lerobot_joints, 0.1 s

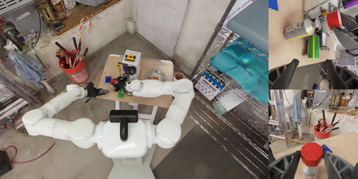R joints -6 -61 -23 -102 86 2 -16, 458 134 140, 46 76 -47, 86 -51 2, 35. L joints 16 -8 17 -101 -120 37 -24, 372 184 103, 24 -83 -49, -13 -53 84, 55. Camera -152 -43 1199, 45 0 -89, 2 -100 0
{"right_j1.pos": -5.6, "right_j2.pos": -61.1, "right_j3.pos": -23.1, "right_j4.pos": -102.3, "right_j5.pos": 85.6, "right_j6.pos": 1.8, "right_j7.pos": -15.7, "right_grip.pos": 43, "left_j1.pos": 15.7, "left_j2.pos": -7.8, "left_j3.pos": 17.3, "left_j4.pos": -100.8, "left_j5.pos": -119.9, "left_j6.pos": 36.5, "left_j7.pos": -23.9, "left_grip.pos": 67}

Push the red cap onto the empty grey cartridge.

{"right_j1.pos": -8.4, "right_j2.pos": -62.9, "right_j3.pos": -22.6, "right_j4.pos": -99.7, "right_j5.pos": 84.4, "right_j6.pos": 1.3, "right_j7.pos": -15.3, "right_grip.pos": 0, "left_j1.pos": 15.6, "left_j2.pos": -7.8, "left_j3.pos": 17.3, "left_j4.pos": -100.9, "left_j5.pos": -119.9, "left_j6.pos": 36.5, "left_j7.pos": -23.9, "left_grip.pos": 68}
